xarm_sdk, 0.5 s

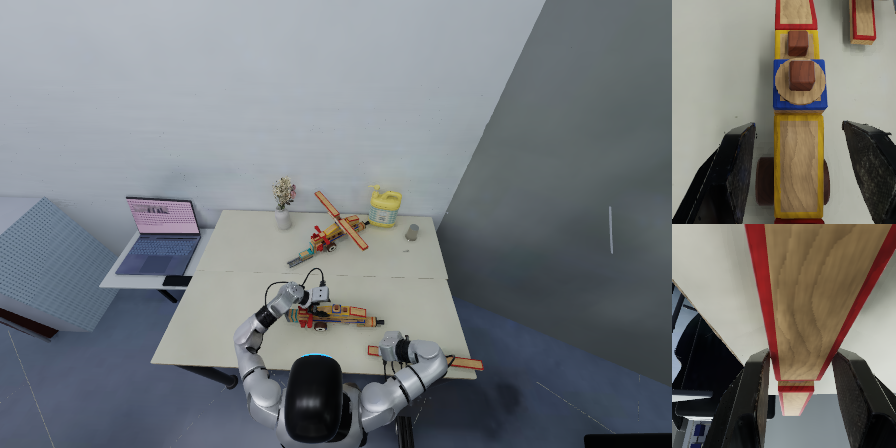R 186 -309 32, -6 -50 -86, 99 -10 -1, 31. L 311 2 152, -2 -71 -70, -100 2 1, 51. Camera -57 -44 1066, 65 2 -76, 3 -100 -1
right.set_servo_cartesian([186.2, -308.6, 32.2, -179.3, 30.5, 84.6])
right.set_gripper_position(321)
left.set_servo_cartesian([311.2, 2.1, 152.1, 179.4, -45.3, -90.5])
left.set_gripper_position(523)

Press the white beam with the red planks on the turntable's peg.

right.set_servo_cartesian([185.4, -308.6, 31.1, -179.4, 30.3, 84.6])
right.set_gripper_position(532)
left.set_servo_cartesian([311.2, 2.0, 151.9, 179.4, -45.3, -90.4])
left.set_gripper_position(528)
